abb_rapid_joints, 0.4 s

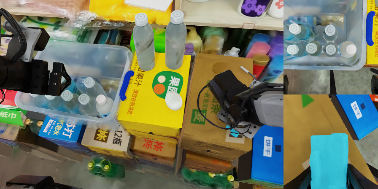R joints 36 113 61 -34 22 67, 311 -165 -14, 27 -27 -92, -53 -84 9, 38. L joints 7 64 63 -62 4 6, 259 335 209, 46 0 -89, 0 -100 1, 97. Camera 63 30 590, 43 17 -89, 19 -98 -10
T_ROB_R: MoveAbsJ [36.0,113.4,60.9,-33.7,22.1,66.5], vmax, fine, tool0;
T_ROB_R: g_MoveTo 37.6;
T_ROB_L: MoveAbsJ [7.4,64.3,63.4,-62.3,3.5,6.4], vmax, fine, tool0;
T_ROB_L: g_MoveTo 97.1;

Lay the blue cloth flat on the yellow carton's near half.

T_ROB_R: MoveAbsJ [36.0,105.2,67.9,-43.7,22.1,66.5], vmax, fine, tool0;
T_ROB_R: g_MoveTo 32.5;
T_ROB_L: g_MoveTo 98.2;
